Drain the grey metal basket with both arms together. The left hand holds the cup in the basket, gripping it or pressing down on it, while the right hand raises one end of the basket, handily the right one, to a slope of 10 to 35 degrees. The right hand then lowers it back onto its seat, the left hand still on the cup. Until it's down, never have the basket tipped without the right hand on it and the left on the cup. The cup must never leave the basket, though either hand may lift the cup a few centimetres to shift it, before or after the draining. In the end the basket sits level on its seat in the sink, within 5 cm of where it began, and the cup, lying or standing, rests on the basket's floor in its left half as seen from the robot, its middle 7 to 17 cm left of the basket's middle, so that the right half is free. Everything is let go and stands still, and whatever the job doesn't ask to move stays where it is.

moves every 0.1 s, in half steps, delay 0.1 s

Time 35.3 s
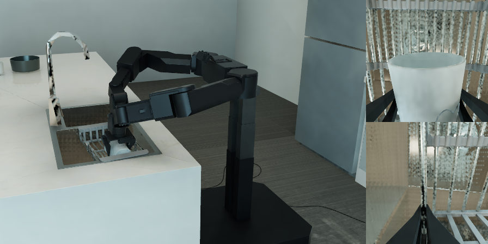C520 R430685719504600496409501458005e441602788 L433682659490597522590500544079e503606625

R529432495517506512495 L510478497516508508490
R529428491519506513495 L511476498516510508490
R511450487511500510495 L506484502509506505490
R501452485507498509495 L501484504511502504490
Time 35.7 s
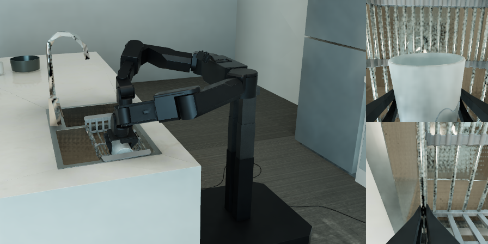C520 R437675720499600508407502463005e443593786 L435679658486593533592500538079e507607621

R496450488510502508495e520442467 L499482508513502505490
R491442482511500512495e525432460 L497480503511500506490
R487444483510500514495 L499482504509502505490
R489458483505502510495 L498486506507502505490
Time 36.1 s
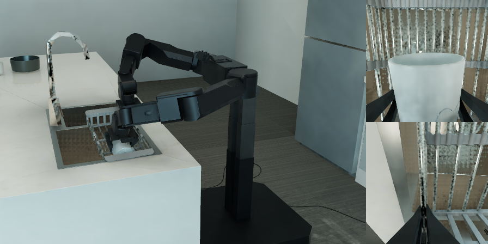C520 R439668720497599517407504463005e445585781 L436677658484590540593500538079e509607619

R487464483503500510495 L498486506508500503490
R487466483502500507495e520460473 L498486506506502502490
R487466483502502507495e521458471 L496486505505502504490
R486468485501500509495 L496488505
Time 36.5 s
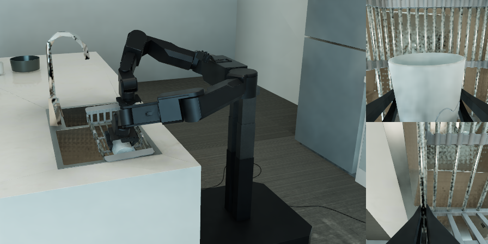C520 R439664720496598521407504463005e447581778 L436676658483588544593500537079e510608618

R486472485499500508495 L498490506504500501490
R486470485502502507495 L497488508506502502490
R487466483502502507495 L498486506
R487474483499500508495 L496490505
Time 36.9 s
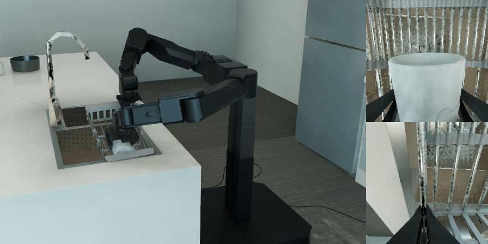C520 R439662719495597523407504463005e449579776 L436675658482587546593499537079e511608618

R486480485497502508495e512480485 L495490507
R486482485497502508495e511480487 L495492507
R486480485497502508495 L495490507
R486480485498502506495 L497492508
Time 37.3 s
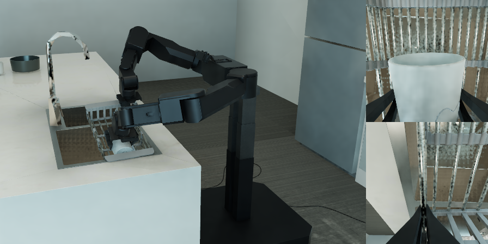C520 R439661719494597524407503463005e450577775 L436675658482587547593499537079e511608618

R486480485498502506495 L498492506
R488484485496502505495 L499492504
R489488488496502505495 L499494504
R489488488 L499494504
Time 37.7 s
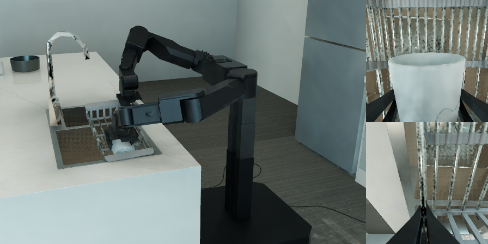C520 R439661719493597525407503463005e450576775 L435674658482586547593499537079e511608618

R491496490493502502495 L499498504497500501490
R490504492491502501495 L499500502496500501490
R490524499486502497495 L502508505491502497490
R492544504481502493495 L504514508486504493490
R498558506480502491495 L507522511482504492490
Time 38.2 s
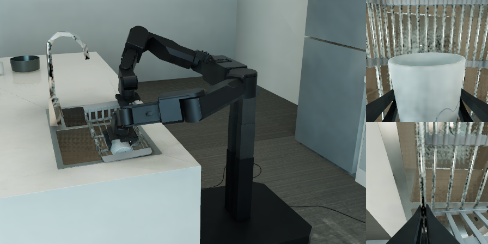C520 R437663718492598519407499463005e449578777 L435675656482589542592500539079e510608618

R499564508480502491495 L503522516480504491490
R502562507481502489495e469578553 L505522517482506492490
R504554506482502490495e471580551 L503520516486506493490
R508546503485502488495 L505518515487506494490
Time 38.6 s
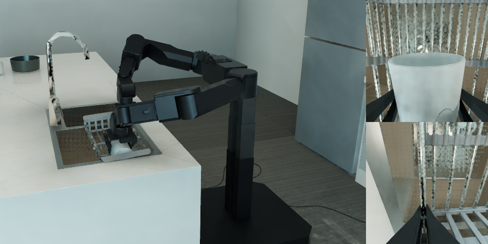C520 R436673719495600507407498462005e445587783 L434679656486594531592500540079e507606621

R501532509489500494495 L503514516489504496490
R499524510491500497495 L502510518492504497490
R501522509491502495495e491536531 L504510518493506495490
R501516509495502496495e494534530 L502508518495504496490
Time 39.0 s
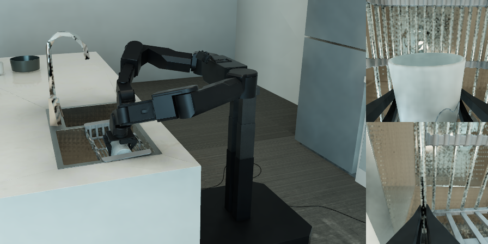C520 R436682719500600498407500462005e442597788 L435681657489597524592501539079e504606623

R499514508493502495495 L502508518495504496490
R499510508 L504506514
R496510511 L502506513
R496512511494502498495 L502508513496504499490
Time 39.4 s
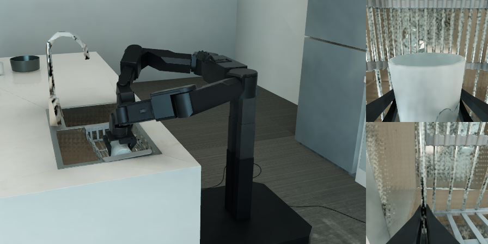C520 R437685720502600496407501462005e441601790 L434682658491597521592500539079e503606624

R496516511494502498495 L501508515494504498490
R496510511 L504506514495504496490
R498508512 L506506513497504497490
R499508510 L507508511
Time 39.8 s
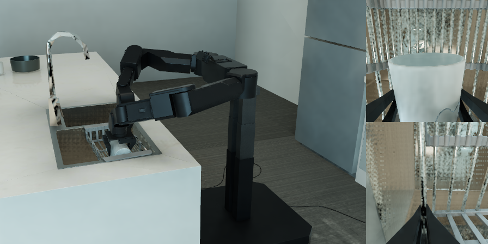C520 R436686720502600494408499462005e441602791 L434682658491598519592501539079e502606625

R499508510 L506508508
R499508510 L507508509
R499508510 L505508510
R499508510 L506508508
R499506508 L506508506
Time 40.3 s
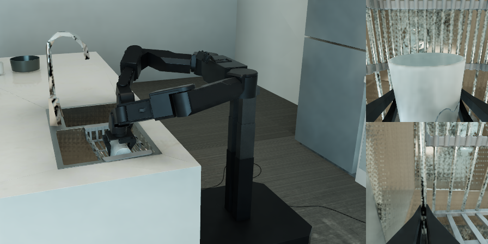C520 R436686720502600493408499461005e441602791 L434682659491598519592501539079e502606625

R500508506 L507506505
R500508506499502497517 L508506503499502497521
R500506506501502498517 L508506503499502497521
R499506508504502499514 L501502503500502500516
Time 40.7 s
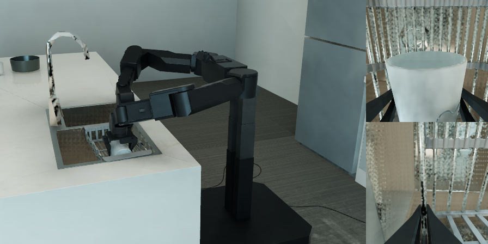C520 R436686720503600491407500462014e441602792 L435684659492598518592500538091e502606625

L498496506
L497494503
L497496501
L497496501
R500496500 L498494499
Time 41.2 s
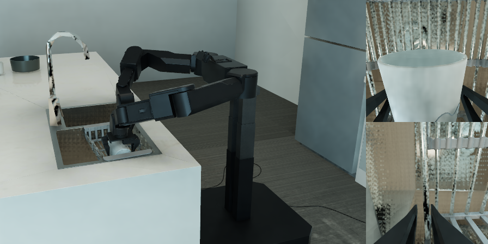C520 R437687721504600492407500463021e441603793 L435684659493598518593500538099e502606625

R500494500 L498492499
R498484499 L499484497
R499474497 L499474496
R495456496 L500458494
